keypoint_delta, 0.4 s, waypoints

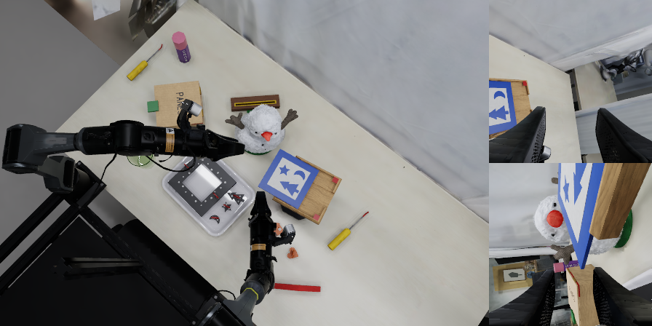R 47 1101 169, 2 25 97, -1 97 -25, 30. L -21 833 245, 94 34 3, 31 -83 -47, 41. Camera 1273, 0 97 24, 100 0 0

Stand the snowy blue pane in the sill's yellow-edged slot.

R495520530508499499506499500 L500500500499504502501496498
